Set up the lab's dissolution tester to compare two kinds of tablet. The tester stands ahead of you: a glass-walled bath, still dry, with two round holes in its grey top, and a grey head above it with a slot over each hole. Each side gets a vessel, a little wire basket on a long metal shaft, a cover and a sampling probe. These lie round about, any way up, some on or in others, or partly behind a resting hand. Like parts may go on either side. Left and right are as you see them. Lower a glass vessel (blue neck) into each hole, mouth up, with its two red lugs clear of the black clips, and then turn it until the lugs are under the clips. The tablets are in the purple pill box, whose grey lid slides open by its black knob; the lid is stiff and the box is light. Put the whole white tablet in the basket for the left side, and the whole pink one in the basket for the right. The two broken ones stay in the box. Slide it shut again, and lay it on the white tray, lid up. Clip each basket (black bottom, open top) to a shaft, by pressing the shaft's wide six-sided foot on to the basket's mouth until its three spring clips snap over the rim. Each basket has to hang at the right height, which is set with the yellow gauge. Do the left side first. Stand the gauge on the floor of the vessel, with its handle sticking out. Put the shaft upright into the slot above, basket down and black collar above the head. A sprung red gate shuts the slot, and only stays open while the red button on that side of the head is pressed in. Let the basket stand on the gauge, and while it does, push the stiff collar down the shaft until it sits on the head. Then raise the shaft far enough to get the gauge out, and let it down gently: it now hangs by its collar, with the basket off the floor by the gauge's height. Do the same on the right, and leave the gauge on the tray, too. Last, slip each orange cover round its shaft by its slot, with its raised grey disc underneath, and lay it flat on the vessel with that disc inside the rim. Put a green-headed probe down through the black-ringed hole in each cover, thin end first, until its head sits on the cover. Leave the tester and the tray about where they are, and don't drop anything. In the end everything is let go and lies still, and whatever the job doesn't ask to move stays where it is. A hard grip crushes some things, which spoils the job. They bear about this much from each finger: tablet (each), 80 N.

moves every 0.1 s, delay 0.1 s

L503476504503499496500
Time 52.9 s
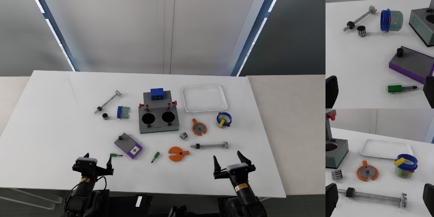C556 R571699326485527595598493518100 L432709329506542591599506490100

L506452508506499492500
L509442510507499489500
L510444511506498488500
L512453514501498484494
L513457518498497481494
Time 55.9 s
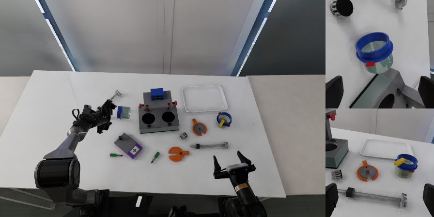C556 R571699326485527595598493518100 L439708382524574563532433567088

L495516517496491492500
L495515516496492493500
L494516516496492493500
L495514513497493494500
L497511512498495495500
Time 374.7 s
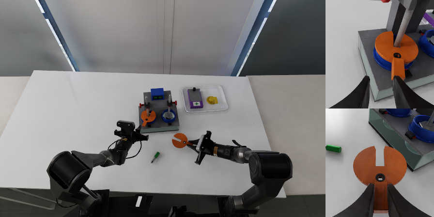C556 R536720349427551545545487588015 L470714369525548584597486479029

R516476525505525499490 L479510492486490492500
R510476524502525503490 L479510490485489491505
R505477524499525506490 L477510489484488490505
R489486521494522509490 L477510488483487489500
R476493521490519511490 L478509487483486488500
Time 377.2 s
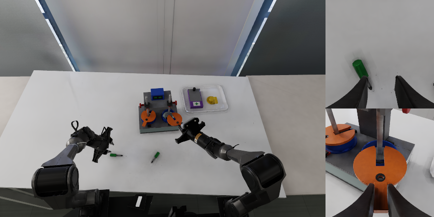C556 R525713369450550571582501557015 L438727344524596516532476592034

L490500485482484491500
L490500487483485492500
L493500490487489495500
L497504492491493497500
L499507493493496498500
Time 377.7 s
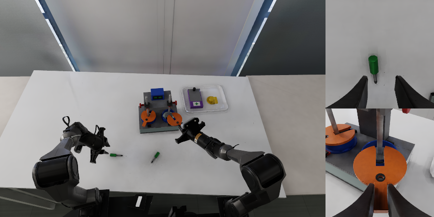C556 R525713369450550571582501557015 L435726341532595503511493599034

L500510494494496498500
L500511495495496498500
L500509495496496498500
L500507496497497499500
L501505496497498499500
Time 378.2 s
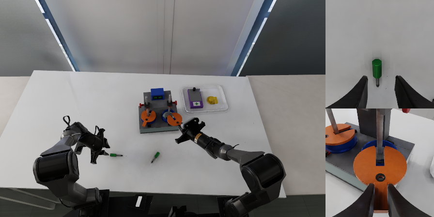C556 R525713369450550571582501557015 L434729340533594500508497600034

L501504495498498499500
L501504495
L501503496
L500503497
L500502498
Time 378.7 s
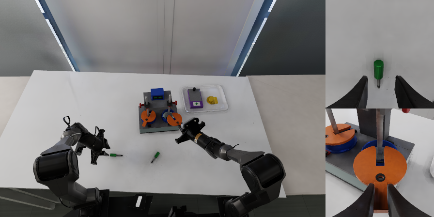C556 R525713369450550571582501557015 L435729339534594499507498600034

L500501498
hold
hold
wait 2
R498500501500500499508
R497501503
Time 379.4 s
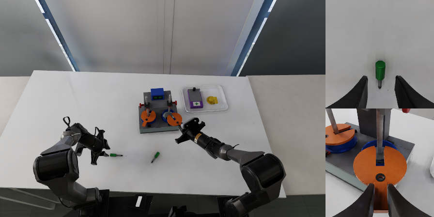C556 R525713369450550571582501557015 L434730339534594499506499600034

R497501504499500498500
R497501505
R495501506498500498500
R493501508
R492501509498500498500
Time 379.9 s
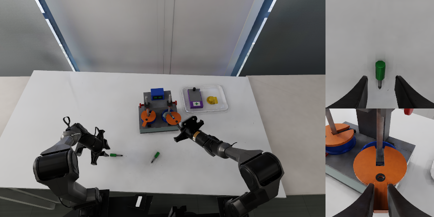C556 R524713371451552570582500557016 L434730339534594499506499600034

R492501509
R493501509497500499500
R493501509
R492501509497500499500
R492501509
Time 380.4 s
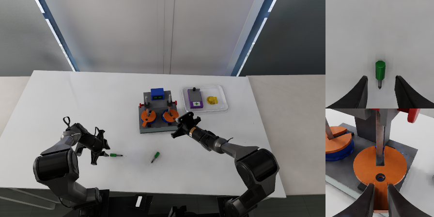C556 R521713375452554569582501557016 L434730339534594499506499600034

R494502506
R496503504
R497504502
R497504502
R497504502
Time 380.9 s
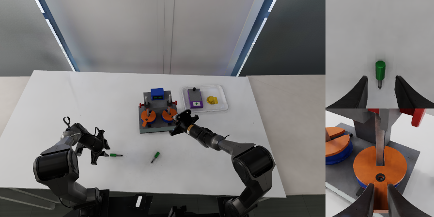C556 R519714378453556568582501557016 L434730339534594499506499600034

R497504502
R497502503
R497502503502500501500
R498502502
R498502502
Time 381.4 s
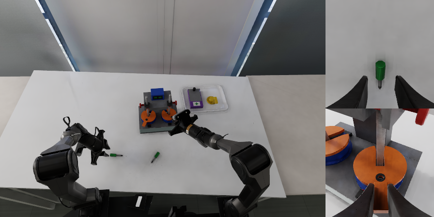C556 R518715379452555568582500557016 L434730339534594499506499600034

R499503501502500502500
R500504500503500502500
R501505499504500503500
R501505498504500503500
R501504498503500502500
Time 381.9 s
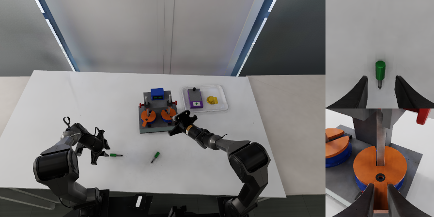C556 R518716379451552570582500557016 L434730339534594499506499600034

R500503498
R500503498
R501502498
R501502499500500500514
R501502499500500500514
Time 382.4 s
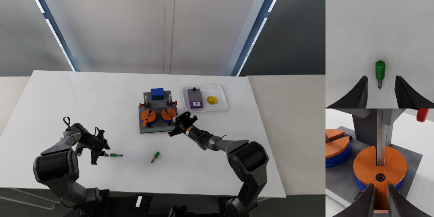C556 R518717379451550571582500557018 L434730339534594499506499600034

R501502499500500500509
R501501498
hold
hold
hold
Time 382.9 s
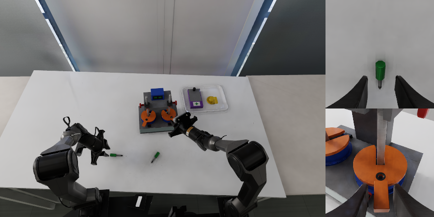C556 R518717379450550571582500557030 L434730339534594499506499600034

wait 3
R504491496499500500500 L504509500
R508482491498500500500 L508518500
R511477487 L508521500
R512478487 L507519500
R511486490 L504513501
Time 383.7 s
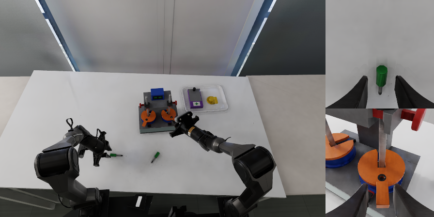C556 R519712376450550571582501557030 L436734339534594499504500600034

R507493495 L504511501
R505498498 L504511501
R504500500 L504509500
R504500501 L502507500
R504500501 L501505500500502501491
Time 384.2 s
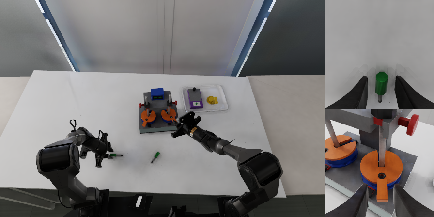C556 R521709374450550570582501557030 L437737339535594499504499600034

R504500501 L501504500500502501491
R503500501 L501503500499502501488
R501499500 L501503500499502501493
L501502500500501500484
L499501501500501501486
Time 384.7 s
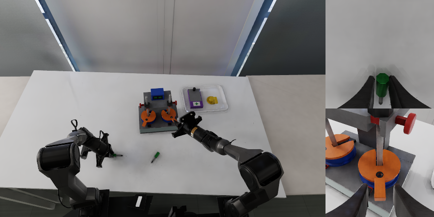C556 R522709374451551570582501557030 L438738338534594498505500600016

L499501501500501501493
L499501501500500501494
L499501501500501500494
L499497501
L499493501
L499491501
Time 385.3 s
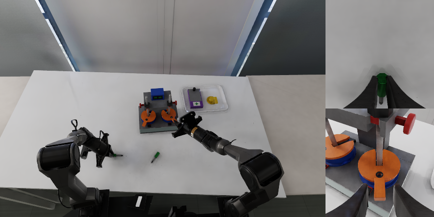C556 R522709374451551570582501557030 L438738339534594498505500600013

L500489500
L500486500
L500485501501499500490
L500486501
L500489501
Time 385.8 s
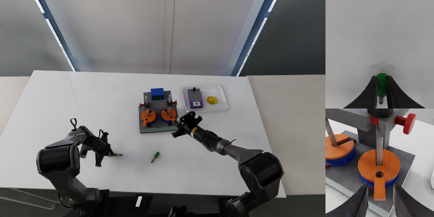C556 R522709374451551570582501557030 L438736339534594498505501600013

L501492501
L501493501
L501493501
L500493501
L500495501
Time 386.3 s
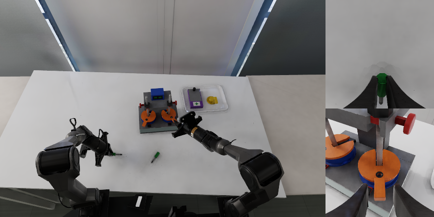C556 R522709374451551570582501557030 L438734339534594498505500600013

L500497500
hold
hold
hold
hold
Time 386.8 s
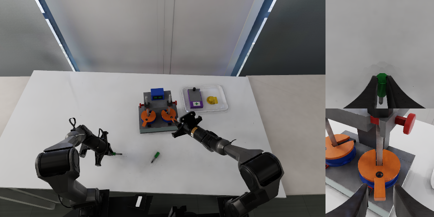C556 R522709374451551570582501557030 L438733339534594498505500600013

L501492501502503501490
L502485501505505502490
L503486502509510505490
L504492503513514507490
L504498505515517509490
L503501506517518510490
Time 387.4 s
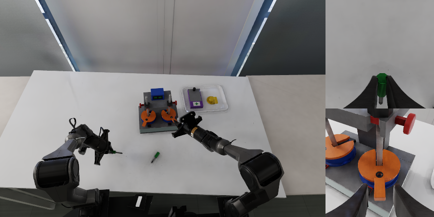C556 R522709374451551570582501557030 L439728340530595505516490598013

L503501508517518510490
L503500508517518510490
L503500509517517510490
L503499509518517510490
L503498511518518511490
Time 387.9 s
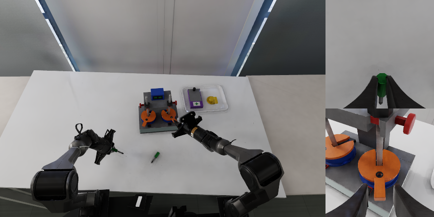C556 R522709374451551570582501557030 L441727343521595521540472587013

L504497512518518511490
L504496513518518511490
L504495513518517511490
L505494513518517511490
L506493514518517511490
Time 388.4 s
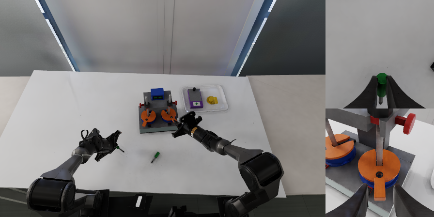C556 R522709374451551570582501557030 L444725348516591539563460567013

L506492515518517512490
L507491515519517512490
L508489515519516512490
L509488515519516512490
L510486515519515511490
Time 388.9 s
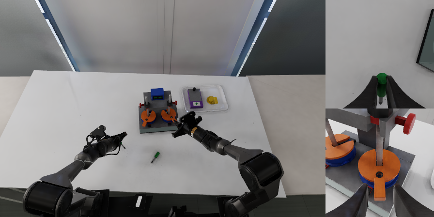C556 R522709374451551570582501557030 L448722353515582555581458540013

L511486515520516512490
L512485515520516512490
L513484514521516512490
L515482514521515512490
L516482513521515512490
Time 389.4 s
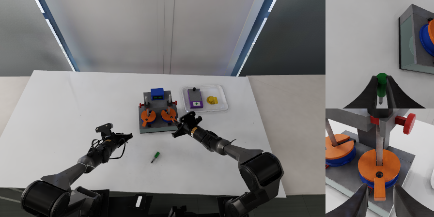C556 R522709374451551570582501557030 L453716358518568571593464511013

L516482512521514512490
L516482511520512511490
L518483509520512511490
L519482508520512511490
L519482506521511511490
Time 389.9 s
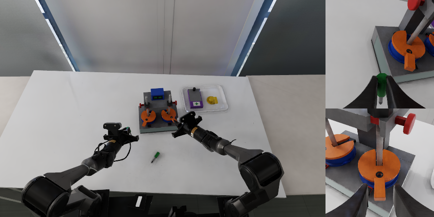C556 R522709374451551570582501557030 L462707362526550583596478483013

L520481505521511511490
L521481504522511511490
L521480503522511510490
L522480501522510509490
L524481500522510509490
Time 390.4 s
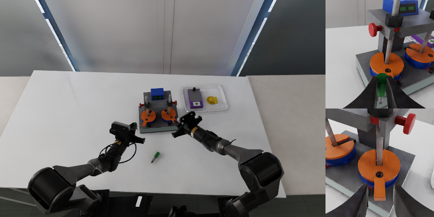C556 R522709374451551570582501557030 L471699364535529589593497464013

L523487511518507508490
L521492521513505506490
L514495519508503503490
L511498519505502501490
L506502520502500500490
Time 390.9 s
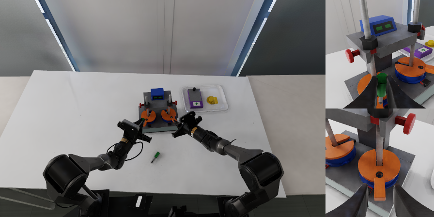C556 R522709374451551570582501557030 L480696368542518589589511456013

L506503521
L505502519500499499490
L502505515499499499490
L500507512497499500490
L499509510497500500490
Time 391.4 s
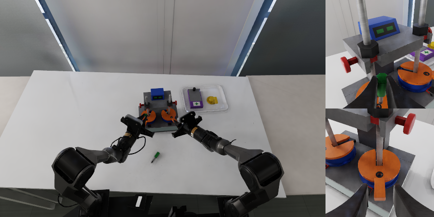C556 R522709374451551570582501557030 L483697375542518589589510456013

L499508509497500500490
L498508508497500499490
L498507508497499499490
L499506507
L499504505
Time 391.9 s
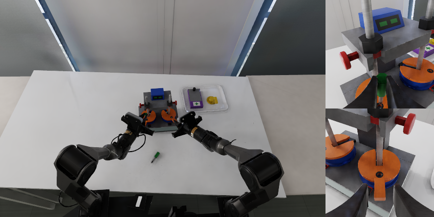C556 R522709374451551570582501557030 L482700377542523588589508455013

L499502504
L498501503
L499501503
L499501503
L499500502
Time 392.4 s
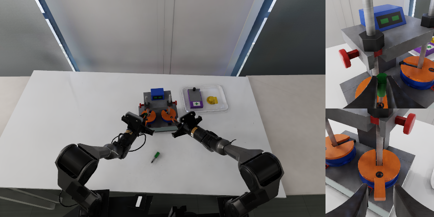C556 R522709374451551570582501557030 L482701378542524588589508456013

L499498502
L500497501
L500498501
hold
hold
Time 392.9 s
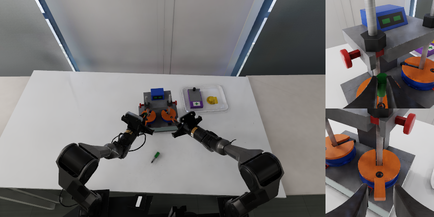C556 R522709374451551570582501557030 L482701379541523588590508456013

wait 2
L500501500
L501503500499501500490
L501504500
L501504499499500501490
L501504499
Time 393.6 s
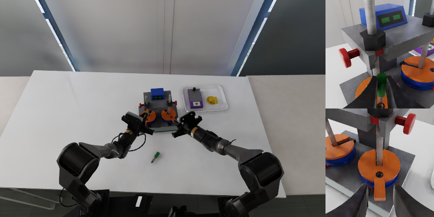C556 R522709374451551570582501557030 L482702379542523588589507456013

L501504499499500501490
L500506500
L500506500498500501490
L501506500
L501506500
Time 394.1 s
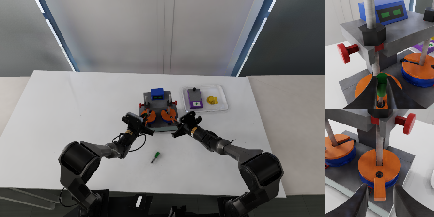C556 R522709374451551570582501557030 L482703379542524588589508455013

L501508500498500502490
L501507500
L501505500
L501504500
L501502499
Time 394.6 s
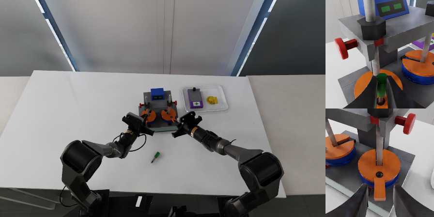C556 R522709374451551570582501557030 L482705379541526587589508455013

hold
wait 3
R507491491500501499500 L500503500
R514481482500502498500 L499505501499500501490
R519476474500504496500 L499506502
R515486479499503496500 L500505501
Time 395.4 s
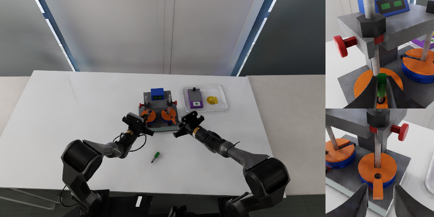C556 R524703371452550572583500556030 L482706379541527587589508455013

R516491475498502496500 L500505501499500500490
R519491471497502497500 L500505501499500500490
R522488466497503496500 L500506502499500501490
R516493474498502497500 L500504501
R516497472497501497500 L500504501
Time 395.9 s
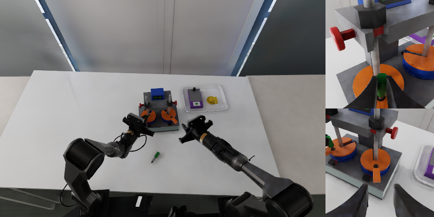C556 R531695361456551574585497552030 L482709380541529587589508455013

R517499467496500497500 L500505501499500500490
R520497461495500497500 L500506501498500500490
R515500471496500498500 L500504502
R514504470495498498500 L499504501
R513506465494497499500 L499506501499500501490
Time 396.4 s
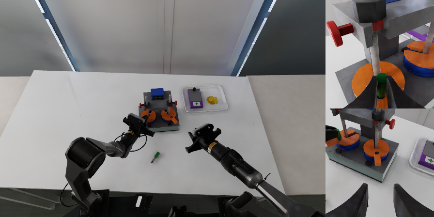C556 R536691348458554573586496552030 L483710380541530586589508455013

R515506458494496499500 L499506501
R511507468495497499500 L499504501
R506507482496498499500 L499502501
R502507493
R500506497
